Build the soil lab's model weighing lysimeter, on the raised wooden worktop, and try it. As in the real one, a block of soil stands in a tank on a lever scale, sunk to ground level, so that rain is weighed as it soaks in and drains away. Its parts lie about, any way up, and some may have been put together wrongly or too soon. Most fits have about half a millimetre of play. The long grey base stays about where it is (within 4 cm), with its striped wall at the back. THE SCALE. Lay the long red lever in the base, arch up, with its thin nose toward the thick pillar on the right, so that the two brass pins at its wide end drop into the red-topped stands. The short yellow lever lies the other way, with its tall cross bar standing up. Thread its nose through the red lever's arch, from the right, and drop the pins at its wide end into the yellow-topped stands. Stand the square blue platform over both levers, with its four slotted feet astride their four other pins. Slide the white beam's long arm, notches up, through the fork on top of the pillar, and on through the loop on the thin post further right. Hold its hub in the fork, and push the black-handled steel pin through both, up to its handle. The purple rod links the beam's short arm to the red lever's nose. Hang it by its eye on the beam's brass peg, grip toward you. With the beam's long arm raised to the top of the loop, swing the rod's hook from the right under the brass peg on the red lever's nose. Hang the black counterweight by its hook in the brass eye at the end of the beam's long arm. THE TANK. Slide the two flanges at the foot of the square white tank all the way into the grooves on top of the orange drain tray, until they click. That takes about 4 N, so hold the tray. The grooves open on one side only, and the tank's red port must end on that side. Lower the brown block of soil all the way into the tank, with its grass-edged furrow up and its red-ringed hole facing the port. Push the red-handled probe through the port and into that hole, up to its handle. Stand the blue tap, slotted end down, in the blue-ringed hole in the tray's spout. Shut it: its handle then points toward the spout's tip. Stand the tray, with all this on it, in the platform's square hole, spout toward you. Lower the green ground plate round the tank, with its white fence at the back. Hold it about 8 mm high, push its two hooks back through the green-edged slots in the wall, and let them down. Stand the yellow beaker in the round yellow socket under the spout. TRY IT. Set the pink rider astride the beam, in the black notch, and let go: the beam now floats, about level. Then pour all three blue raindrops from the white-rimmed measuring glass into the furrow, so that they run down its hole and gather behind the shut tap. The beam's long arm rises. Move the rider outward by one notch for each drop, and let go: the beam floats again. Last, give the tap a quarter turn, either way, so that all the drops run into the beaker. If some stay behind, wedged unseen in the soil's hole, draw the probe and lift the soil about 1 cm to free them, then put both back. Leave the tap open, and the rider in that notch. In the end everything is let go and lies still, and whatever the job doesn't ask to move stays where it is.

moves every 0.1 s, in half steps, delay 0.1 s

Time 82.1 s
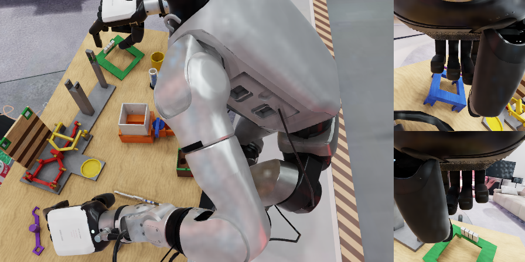C561 R441650406466593489407465490046e505578421 L437661286477558578597511521052e513594266

L514508465501490496500
L513508469502490498500
L515508471500490498500
L516510473500492498500
L515508471499492496500
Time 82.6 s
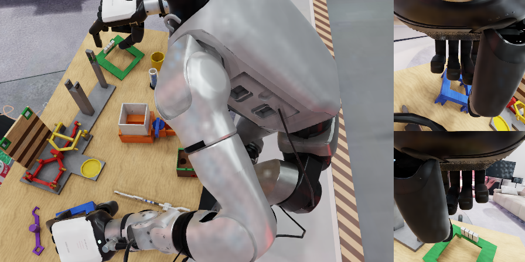C561 R441650406466593489407465490046e505578421 L439662282473557578596510526052e515594267

L514508473499492496500
L513506478501494496500
L510506484
L510504486
L510504488
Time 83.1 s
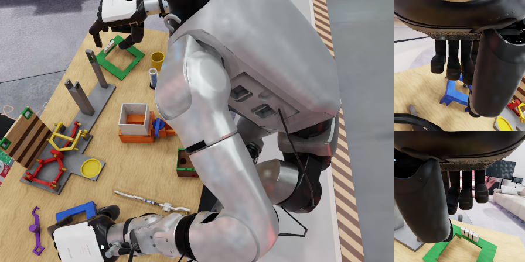C561 R441650406466593489407465490046e505578421 L440663280472557577596509528052e515593267

L508504488
L505504491
L503502493
L503502495
hold
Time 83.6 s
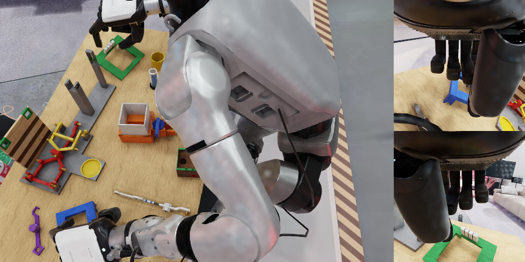C561 R441650406466593489407465490046e505578421 L441663279472557577595508529052e515593267

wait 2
L488494526499508504500
L474488553500516510500
L466486575500524512500
L475490557501520508500
L479494556499518508505
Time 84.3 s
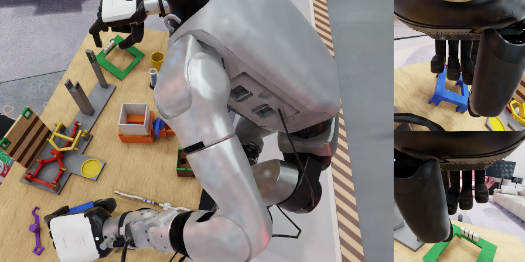C561 R441650406466593489407465490046e505578421 L435661287476555580597513520052e512596267

L474494565502522510505
L467492581500526512500
L479496556499518508500
L481502556499518506508
L474502563499522508508
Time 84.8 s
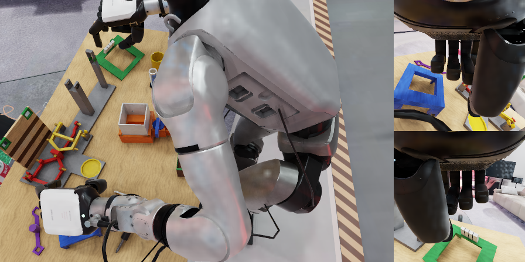C561 R441650406466593489407465490046e505578421 L428660299483553583598519508052e506600269

L466500579500526512505
L483502558501520508500
L483504558501520508510
L475504567502522510510
L466502579502526512507
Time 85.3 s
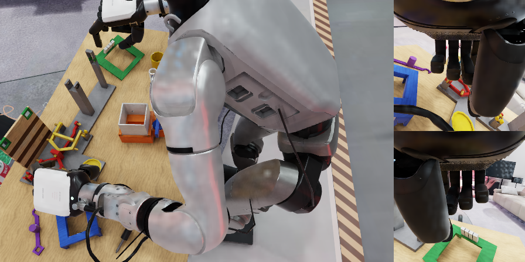C561 R441650406466593489407465490046e505578421 L420660312491551586596526494058e499605272

L482506560499520508505
L488504551499518506505
L486500549501516506505
L482496550501516508505
L487496543501514506500
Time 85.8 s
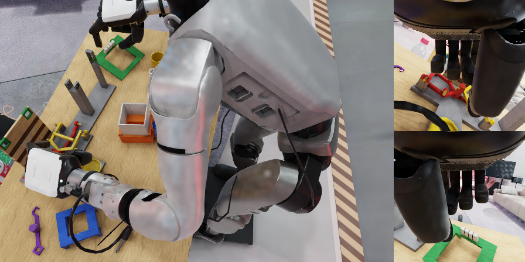C561 R441650406466593489407465490046e505578421 L415661322499550586594531483059e492609276

L490496538501512506500
L489494534501510506500
L491494532501510506500
L492492526501508506500
L492494526503506506500
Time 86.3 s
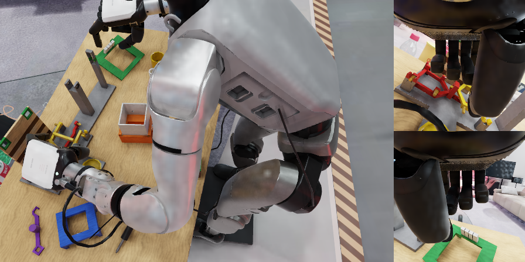C561 R441650406466593489407465490046e505578421 L413662327503551586592532478060e488610279

L492496526503506506500
L490500526503506506500
L492496524501506504500
L495494519501506504500
L497490517501504504500
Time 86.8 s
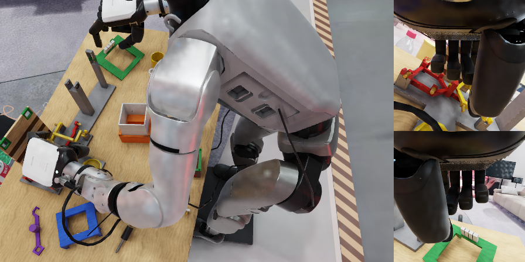C561 R441650406466593489407465490046e505578421 L412663328503550586592533477060e486611281

L495488517503504504500
L495488517503504504500
L495488517503504504500
L496492513
L497494509
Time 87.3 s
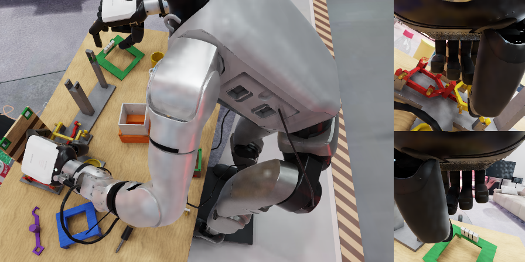C561 R441650406466593489407465490046e505578421 L412662330504550587591534476060e485611281

L499496504
hold
hold
L501504504
L499512506502502498500
L499518506
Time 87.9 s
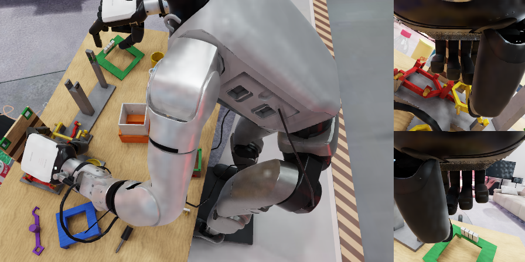C561 R441650406466593489407465490046e505578421 L411662331505549587590535475060e485611282

L500522502
L504516499
L502514500
L500514502
L500516502
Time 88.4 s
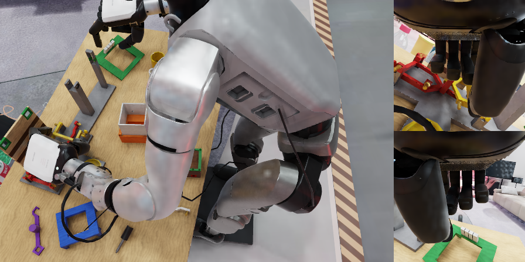C561 R441650406466593489407465490046e505578421 L411665333505549587591534475060e483612284

L502516502
L504514499
L506516499
L506516499
L506516499
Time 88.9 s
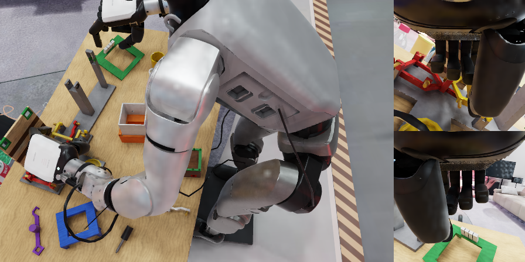C561 R441650406466593489407465490046e505578421 L411665333504548588590536476060e482613286

L506516499
L506516499
L506516499
L506514499
L506516499
L506516499
L506508499498500498512
L504500497500500500512
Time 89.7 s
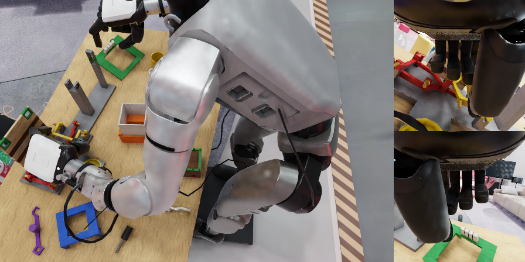C561 R441650406466593489407465490046e505578421 L411666333504548588590536476064e482613286

L506498497500500500508
L506496499
L504502497
L501506494
L499510494
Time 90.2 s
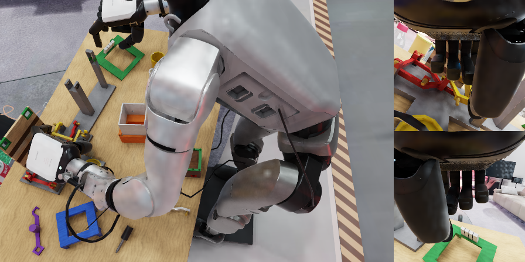C561 R441650406466593489407465490046e505578421 L412666333505548588590536475068e483613286

L500510498
L500510500
L500510498
L500508498
L500506498
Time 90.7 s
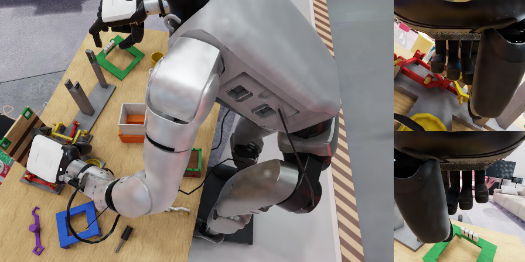C561 R441650406466593489407465490046e505578421 L411667333504548588590537475068e482613287

L502504500
hold
hold
hold
L500502500500500498466
L500500498500498498466
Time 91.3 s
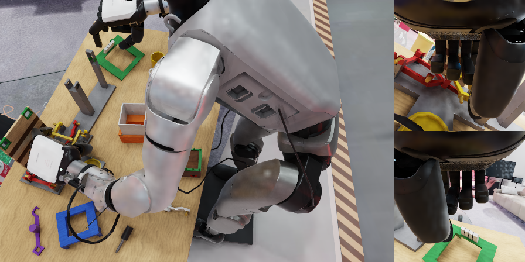C561 R441650406466593489407465490046e505578421 L412667333505548587590536475058e481613287

L500500498500498500485
L500500498502498500488
L500502498502500500488
L500500498500500500488
hold
